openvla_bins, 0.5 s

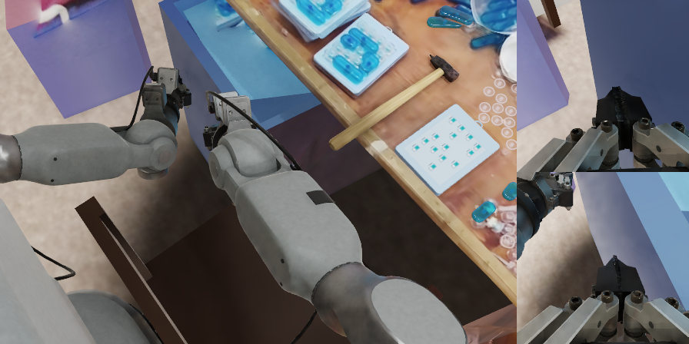R -61 -87 1071, -12 -22 97, 98 -17 9, 0. L -183 -213 1277, 5 -54 84, 100 5 -2, 0. Camera 777, 0 -40 -92

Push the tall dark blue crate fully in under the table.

140 121 132 132 132 126 0 128 112 134 130 129 126 0
